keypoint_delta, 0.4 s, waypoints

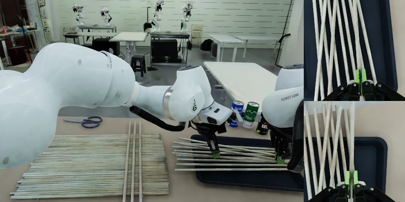R 467 481 512, 17 98 -1, -10 1 -100, 6. L 246 481 536, 38 93 -5, -11 0 -99, 6. Camera 554, 1 45 89, 100 -2 0

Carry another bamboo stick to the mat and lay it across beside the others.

R375496542488500510507499524 L388494429507500549488500536
